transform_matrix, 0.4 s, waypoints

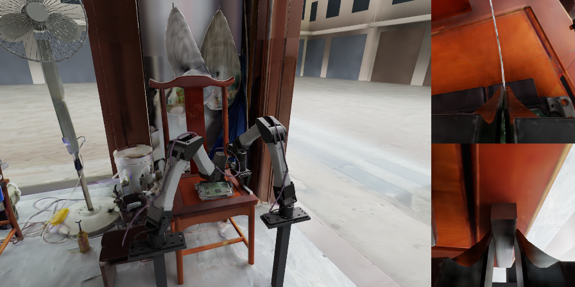R 290 -205 437, -2 -1 -100, 15 -99 1, 20. L 378 -82 475, 90 -28 -33, -31 -95 -1, 1. Camera -738 280 1094, 90 -28 -34, -30 -95 0
right matrix: 0.989 0.148 -0.015 0.290 0.148 -0.989 -0.008 -0.205 -0.016 0.006 -1.000 0.437; gripper: 0.020
left matrix: 0.311 -0.305 0.900 0.378 -0.113 -0.952 -0.284 -0.082 0.944 -0.014 -0.331 0.475; gripper: 0.001

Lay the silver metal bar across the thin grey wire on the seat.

right matrix: 0.987 0.147 -0.065 0.289 0.147 -0.989 -0.004 -0.207 -0.065 -0.006 -0.998 0.459; gripper: 0.009
left matrix: 0.312 -0.305 0.900 0.378 -0.115 -0.952 -0.283 -0.082 0.943 -0.015 -0.332 0.474; gripper: 0.000
